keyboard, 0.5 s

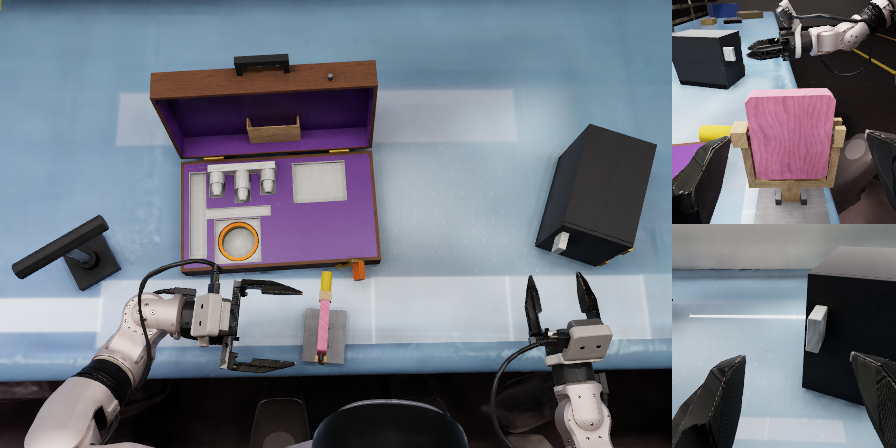R 293 843 152, -6 8 99, 100 0 6, 59. L -59 814 89, 99 12 -7, -7 -3 -100, 83. Camera 940, 0 96 27, 100 0 0

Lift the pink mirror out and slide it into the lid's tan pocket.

-
